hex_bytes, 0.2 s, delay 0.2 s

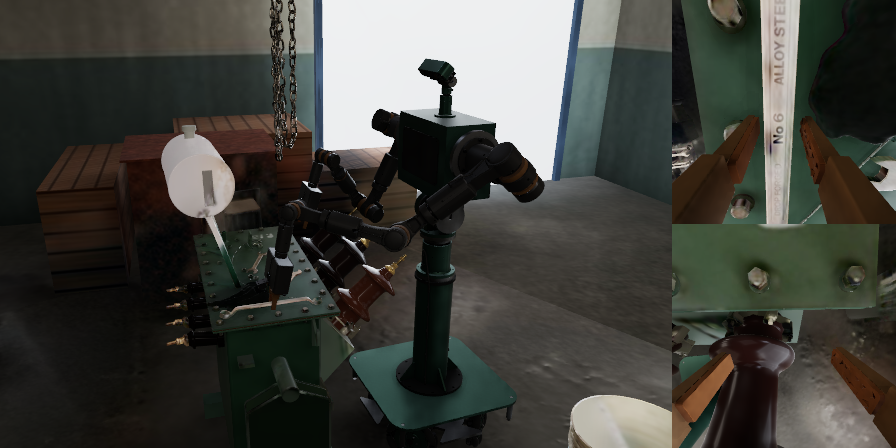R -133 795 2201, -27 96 -9, -31 0 95, 72. L -187 814 1555, -19 98 -6, -31 0 95, 28. Camera 838, 0 34 94, 100 0 0

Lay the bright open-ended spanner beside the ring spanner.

8008008008008008000008408026D08067FE80B9BF
